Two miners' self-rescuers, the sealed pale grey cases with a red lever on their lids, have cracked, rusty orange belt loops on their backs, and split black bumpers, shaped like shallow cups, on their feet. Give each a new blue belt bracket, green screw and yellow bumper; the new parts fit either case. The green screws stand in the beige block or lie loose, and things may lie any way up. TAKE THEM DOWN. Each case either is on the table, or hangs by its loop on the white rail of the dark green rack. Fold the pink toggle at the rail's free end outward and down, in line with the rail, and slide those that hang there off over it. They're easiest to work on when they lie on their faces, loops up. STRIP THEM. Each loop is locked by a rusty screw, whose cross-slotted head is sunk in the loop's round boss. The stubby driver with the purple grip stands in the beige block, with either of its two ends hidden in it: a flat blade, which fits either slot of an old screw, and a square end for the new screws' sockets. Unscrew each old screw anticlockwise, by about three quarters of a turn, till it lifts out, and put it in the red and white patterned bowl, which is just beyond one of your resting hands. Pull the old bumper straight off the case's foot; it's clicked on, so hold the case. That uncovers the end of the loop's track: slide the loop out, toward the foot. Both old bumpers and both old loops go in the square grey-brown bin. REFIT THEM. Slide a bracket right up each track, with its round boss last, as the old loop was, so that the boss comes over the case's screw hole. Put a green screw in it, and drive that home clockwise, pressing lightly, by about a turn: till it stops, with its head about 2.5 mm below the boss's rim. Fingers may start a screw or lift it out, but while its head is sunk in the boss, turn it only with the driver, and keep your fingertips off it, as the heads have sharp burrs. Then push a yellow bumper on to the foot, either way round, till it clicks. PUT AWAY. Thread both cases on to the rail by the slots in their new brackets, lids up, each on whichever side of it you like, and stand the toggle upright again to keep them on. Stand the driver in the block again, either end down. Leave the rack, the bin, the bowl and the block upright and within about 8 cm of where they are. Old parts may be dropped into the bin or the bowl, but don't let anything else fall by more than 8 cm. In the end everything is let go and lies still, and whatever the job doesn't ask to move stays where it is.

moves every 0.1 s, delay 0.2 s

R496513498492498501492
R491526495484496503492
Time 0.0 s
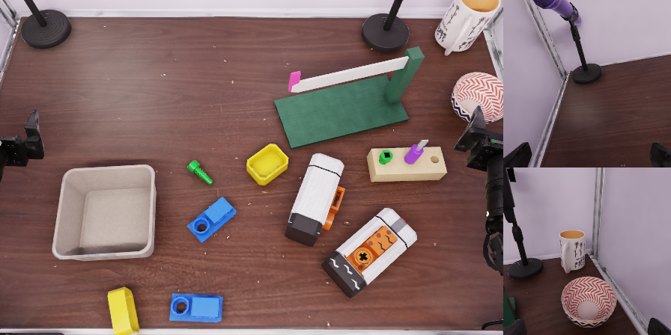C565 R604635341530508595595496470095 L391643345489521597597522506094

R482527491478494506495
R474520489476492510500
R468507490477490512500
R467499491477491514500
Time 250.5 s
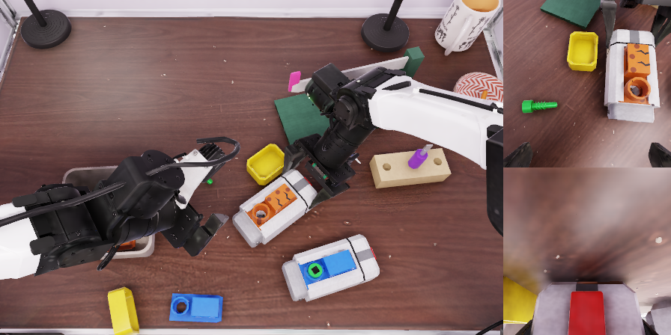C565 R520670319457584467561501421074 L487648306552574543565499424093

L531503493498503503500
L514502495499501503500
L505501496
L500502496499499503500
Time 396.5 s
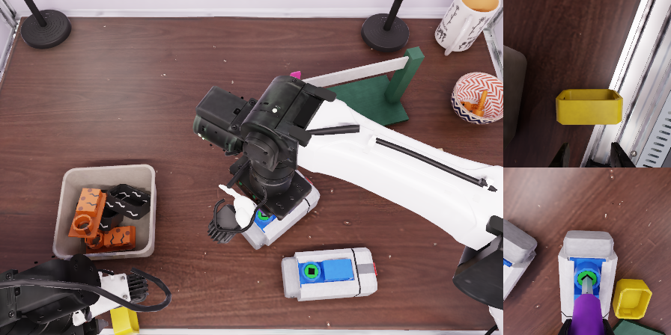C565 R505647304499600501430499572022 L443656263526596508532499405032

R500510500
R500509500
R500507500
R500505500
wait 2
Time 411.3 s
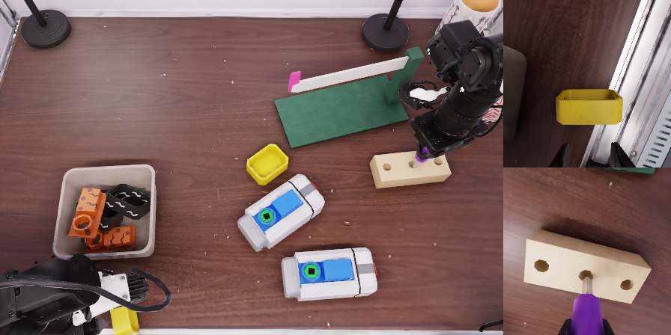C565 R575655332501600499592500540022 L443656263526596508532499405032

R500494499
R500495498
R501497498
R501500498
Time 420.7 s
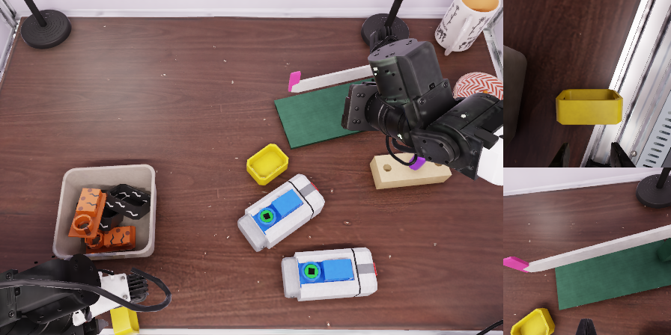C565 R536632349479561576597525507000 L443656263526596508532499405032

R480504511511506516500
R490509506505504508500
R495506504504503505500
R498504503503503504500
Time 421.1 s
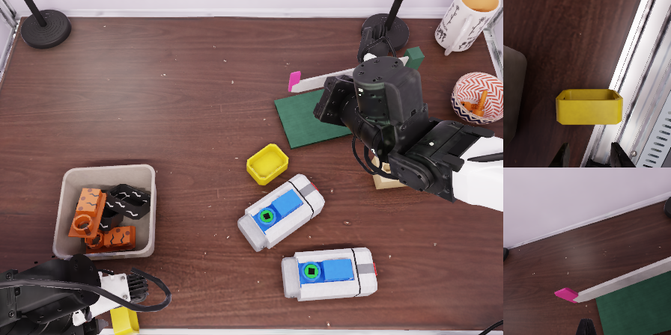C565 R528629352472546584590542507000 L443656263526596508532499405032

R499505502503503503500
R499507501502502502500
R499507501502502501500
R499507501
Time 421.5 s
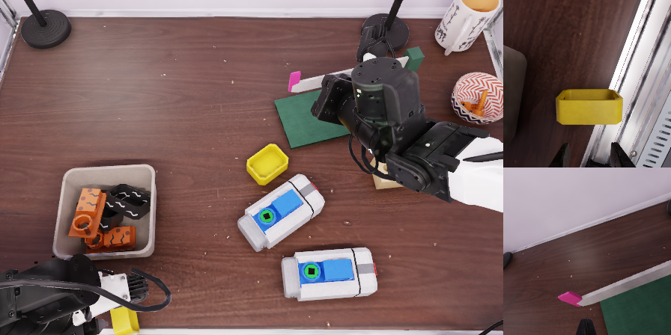C565 R528628353472544585589544506000 L443656263526596508532499405032

R499504501
hold
R500498501
R499498501
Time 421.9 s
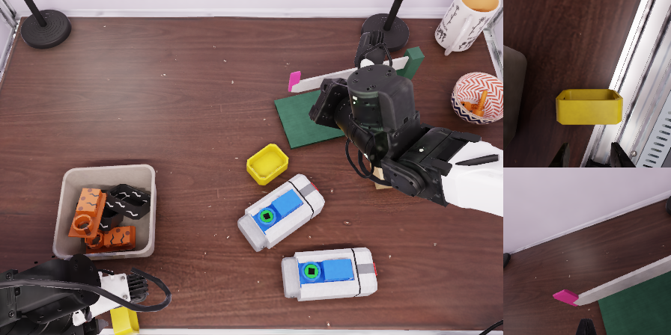C565 R528631353473543586589545505000 L443656263526596508532499405032

hold
hold
hold
R499501504
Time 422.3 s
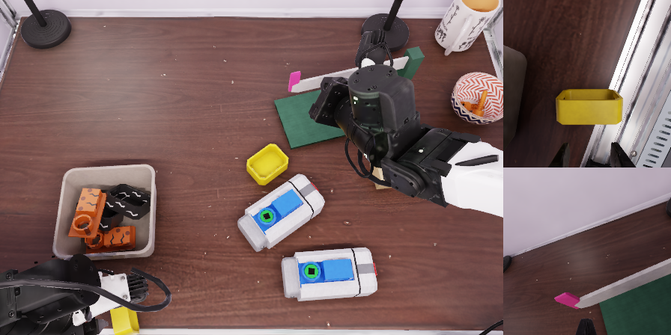C565 R528630353473543586589545506000 L443656263526596508532499405032

R498502509501500501500
R494505517
R490505525
R488502528
R490496530503499503500
R493493528503499503500
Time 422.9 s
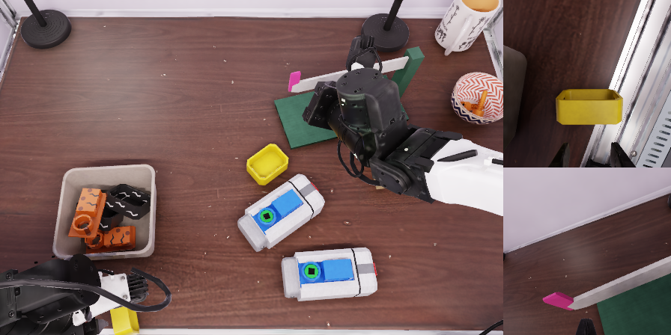C565 R525637357474545585590543504000 L443656263526596508532499405032

R493492527503498503500
R493493524503498502500
R494494521503498501500
R496492515502498501500
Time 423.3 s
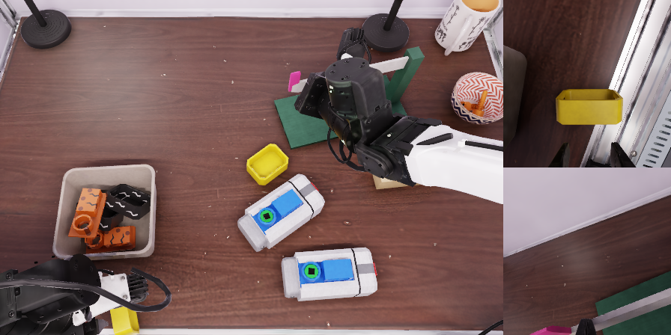C565 R523639363475544586589545503000 L443656263526596508532499405032

R498491511
R495492506
R491494504
R488495502
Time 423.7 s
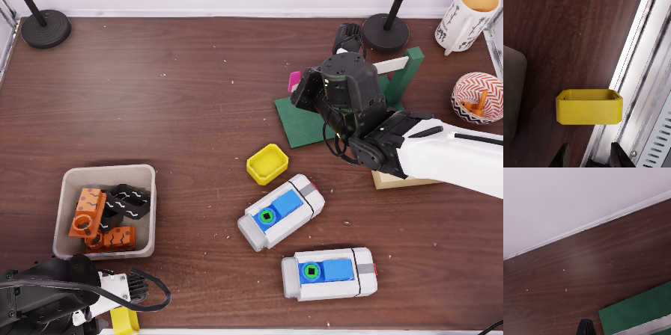C565 R522639366474543586589545504000 L443656263526596508532499405032

R485495501
R484496500
R481496498
R480497497
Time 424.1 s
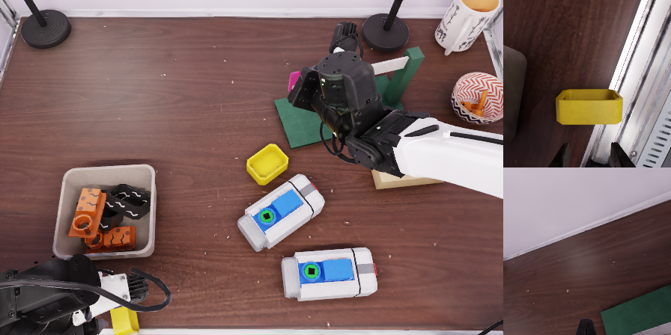C565 R520639366474543587589545504000 L443656263526596508532499405032

R477497496
R477498495
R478499496
R480500496
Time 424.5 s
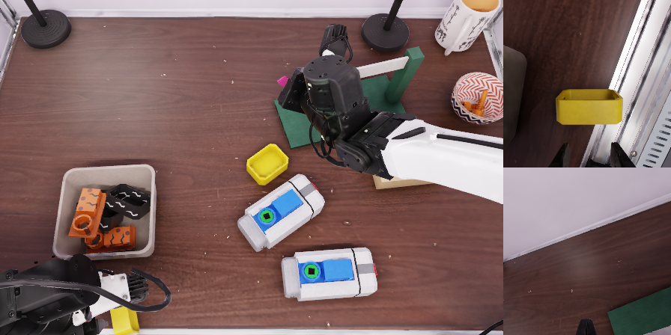C565 R516640365475542587589545504000 L443656263526596508532499405032

R481502497
R483505497
R484509496
R487510496
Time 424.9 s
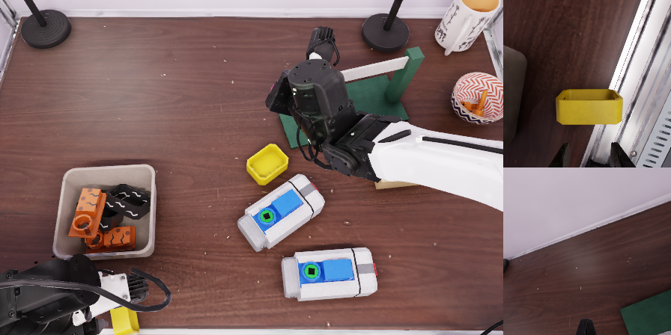C565 R511640364474541588589545505000 L443656263526596508532499405032

R490508497
R493506498
R495506499
R495507499498498499500
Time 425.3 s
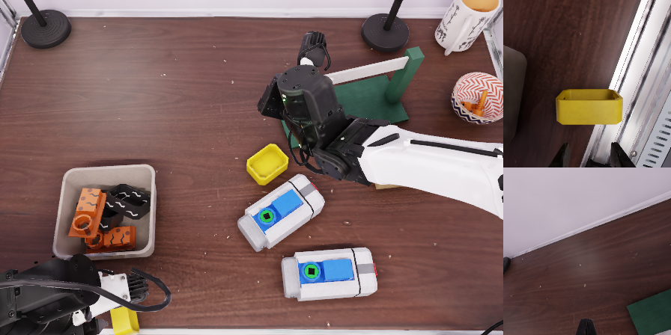C565 R509641363474540588589546505000 L443656263526596508532499405032

R495506499498498499500
R496506498498498499500
R498507498497498498500
R499506498497498498500
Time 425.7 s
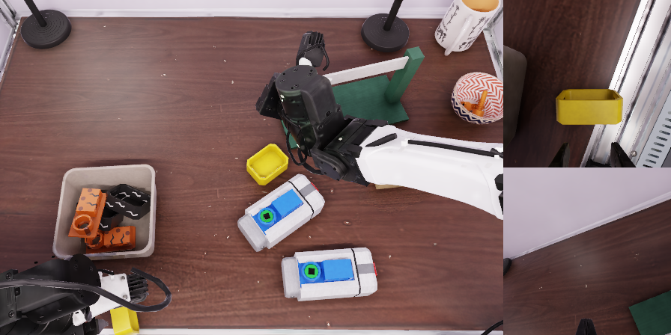C565 R508641364474540588589546505000 L443656263526596508532499405032

R499506498498498498500
R500506498
R500506498
R500506498
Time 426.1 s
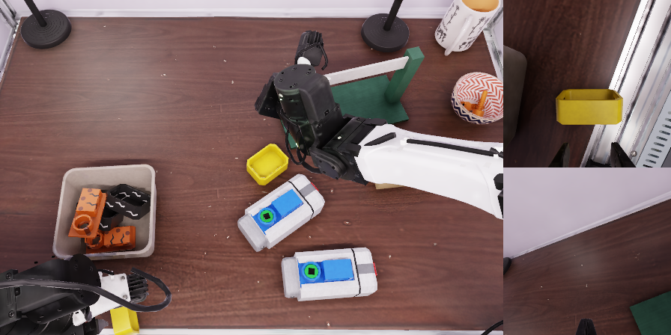C565 R508641364474540588589546505000 L443656263526596508532499405032

R500506498
R500506498
R500505498
R500505498
R500505498
R500505498
R500505498
R501504498498499499540 L499501500500500500540
R501502497498500498540 L497502501501500500540
R505498494498501498540 L497502500501500500540
R515499492496504495540 L498502500500500500524
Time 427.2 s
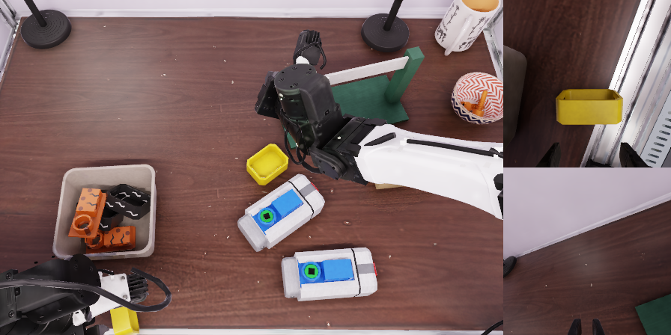C565 R504638363468537587586549511038 L443656263526596508532499405071

R522497482495505494540 L498503500500500501518
R529497473494506494534 L497503500500500501506
R533505462489505493516 L497503500
R534509456485505494508 L498503500
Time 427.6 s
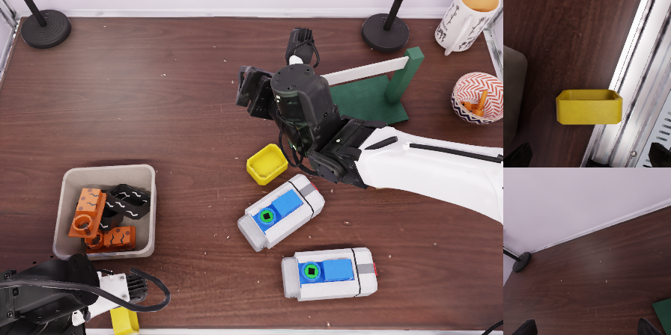C565 R503636359465538586586549513086 L443656263527596508532499405093

R529505456476504500500 L498502500
R524490459470504508500
R523482464463508513500
R521483466459511514500
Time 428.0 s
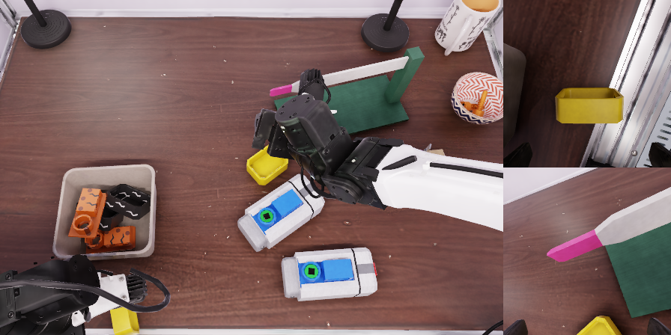C565 R513652341472568568593537502094 L442656263526596508532499405093

R519481473457517515500
R517482473456520514500
R514486473455523513500
R512493474453525511500
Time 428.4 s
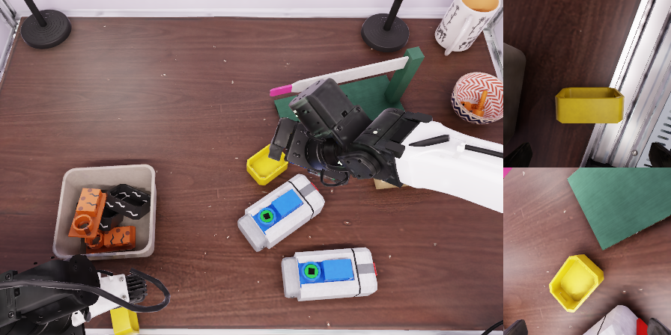C565 R519654330471590532589538475094 L442656263526596508532499405093

R513499476452527509500
R512499480452529508500
R510497488459528507500
R508496494466527506500
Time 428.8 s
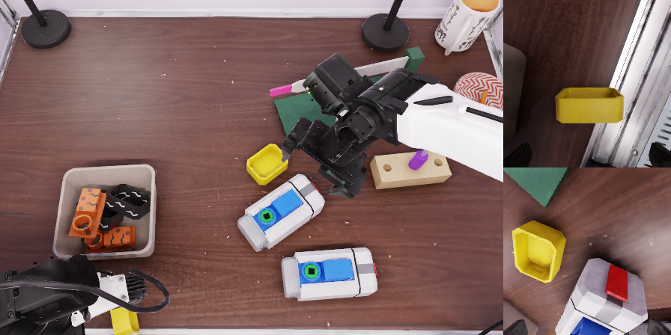C565 R524659321469595490578519440094 L442656263526596508532499405093

R505494503479520504500
R504493510490514502500
R500488516499509502500
R499487517504506502500
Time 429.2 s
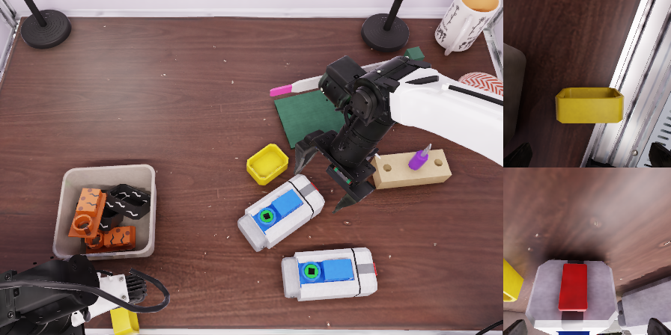C565 R527664316463587467563497423094 L442656263526596508532499405093

R499486516505505501500
R499487516506504501500
R499487516506504501500
R499487517506504501500
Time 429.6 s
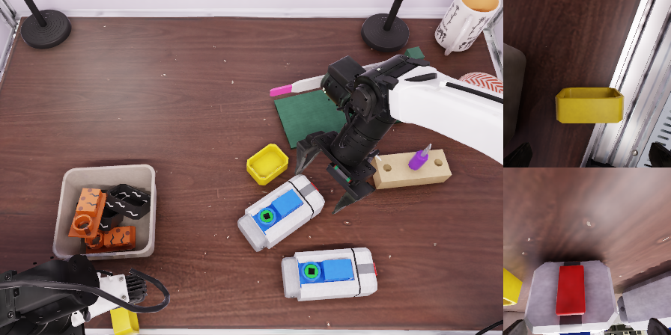C565 R527664316462586465562495422094 L442656263526596508532499405093

R500488516506504501500
R501490512505503501500
R501494507504501500500
R500495505504500500500
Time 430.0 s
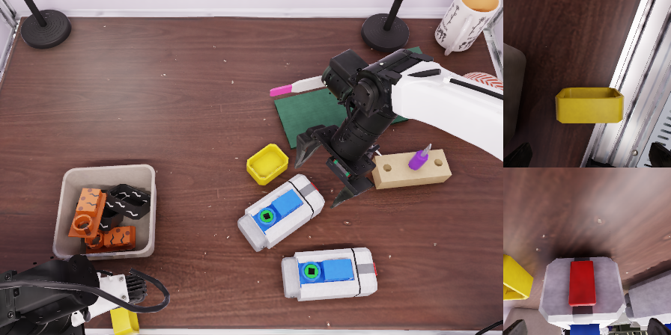C565 R527662319461586468559497419094 L442656263526596508532499405093

R499494504504499500500
R499494503504499501500
R498494502503499501500
R498495501
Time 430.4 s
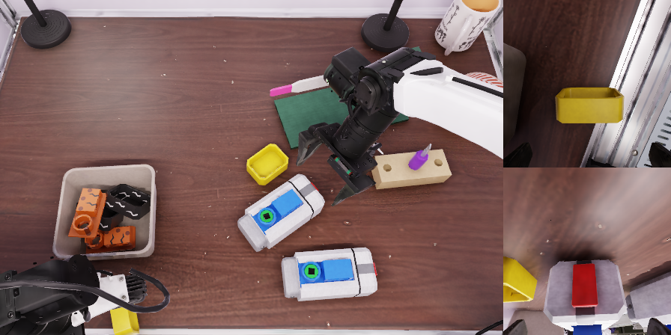C565 R527662320461587469559498419094 L442656263526596508532499405093

R499498500
hold
hold
hold
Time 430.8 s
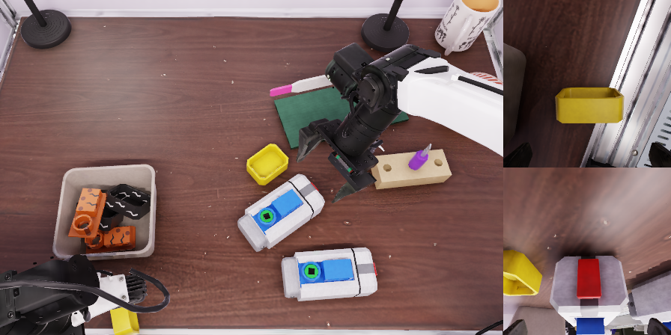C565 R527660321461587471559500419094 L442657263526596508532499405093

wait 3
R496504500501500501500 L504502502501499498500
R493506500 L508504503501499497500
R489514499502501502500 L513510505502499496500
R487521496 L517515506502499495500
R486529489 L517523506502500496500
R487534485 L517527506501499496500
R490534483496501498500 L514525505501499497500
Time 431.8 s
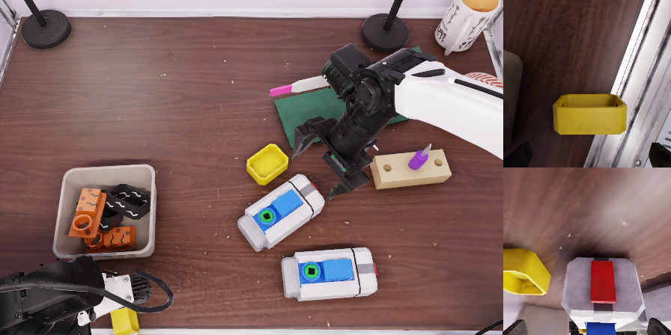C565 R524662322458587475559505419094 L444661264527596508532499405093

R492534484496501498500 L512522504500499498500
R495530485495500498500 L508515502500500499500
R499528486494500497500 L505511501500500500500
R503524489494501496500 L504505501
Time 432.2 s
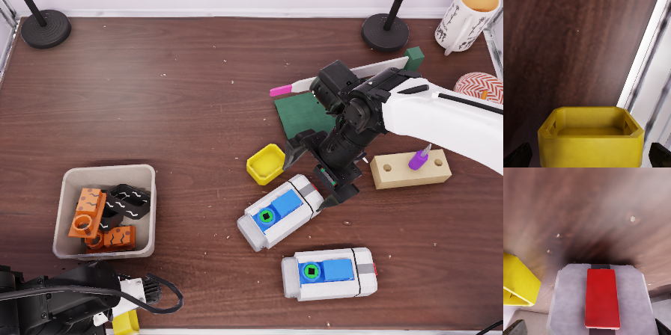C565 R520667318458587475560506420094 L445670264526596508532499405093

R504522489494501496500 L503503501
R504520489494501496500 L503502501
R504520489494501496500 L503502501
R504520489494501496500 L502502500
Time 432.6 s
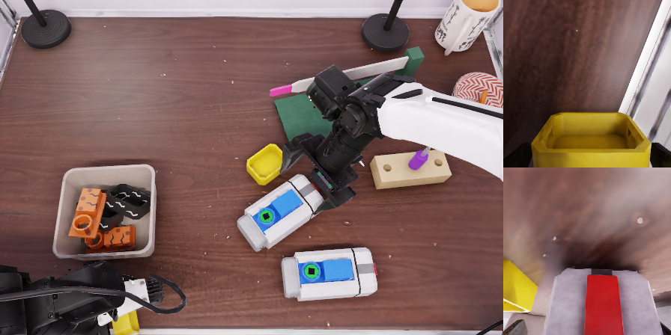C565 R520668318458587475559506420094 L445671265526596508532499405093

R504520489494501496500 L502502500
R504518490495500497500
R503511493496500498500
R501503497
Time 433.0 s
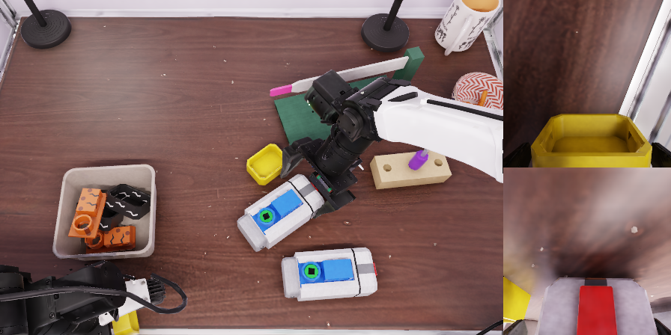C565 R521672316460587472559501419094 L446671265526596508532499405093

R499498500
R499497501
R499498500
R499498500
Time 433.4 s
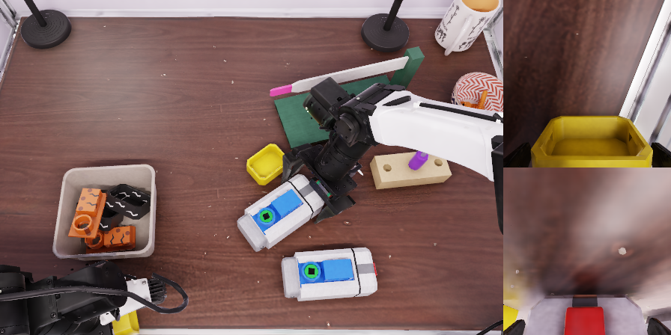C565 R521674316461587471559500419094 L446671265526596508532500405093

R499498500
R499498500
R499498500
R499498500
R499498501
R500498501
R500498501500500500460 L500500500500499500460
R500498501501500500460 L500500500500499500460
R500498501501500500460 L499500500500499500460
R500498501500500500460 L500499500500500500460
